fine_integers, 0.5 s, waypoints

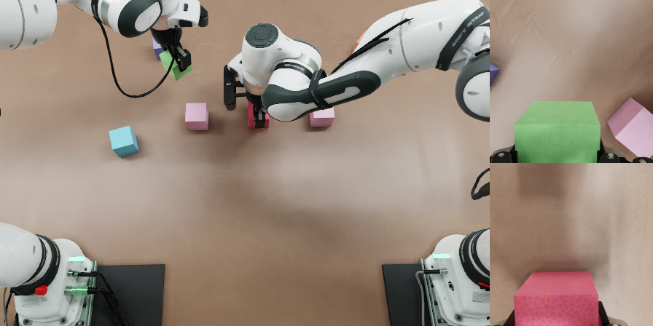R 427 -11 33, 0 1 -100, 100 1 0, 66. L 533 219 152, 0 0 -100, -76 -65 0, 59. Camera -98 24 1029, 35 1 -94, -1 -100 -1
42689,-1052,3284,-22029,-22309,-27,6608,53300,21864,15211,28537,-13135,-15,5860

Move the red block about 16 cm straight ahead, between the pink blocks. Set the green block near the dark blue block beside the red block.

42545,-1367,3389,-22087,-22353,27,8920,53286,21840,15211,28542,-13141,-28,1871
